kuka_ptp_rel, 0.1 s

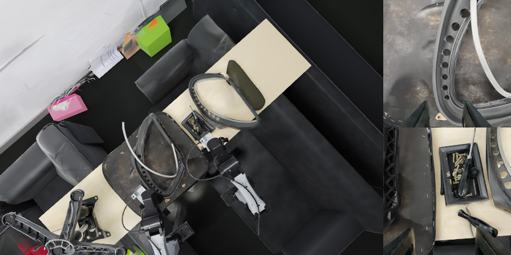R joints -2 83 94 -71 -4 -2, 337 -230 275, 50 5 -86, 4 -100 -4, 51. L joints -22 86 93 -77 -11 -30, 309 142 248, 39 4 -92, 17 -98 2, 29. Camera 373 -160 1466, 6 -5 -100, -60 -80 0

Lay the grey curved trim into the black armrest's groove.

R: PTP_REL {A1 1.71, A2 1.36, A3 -0.36, A4 2.97, A5 0.60, A6 1.61}
R: GRIP(49.7)
L: PTP_REL {A1 -0.66, A2 2.25, A3 0.08, A4 1.15, A5 -0.11, A6 -3.18}
L: GRIP(27.8)
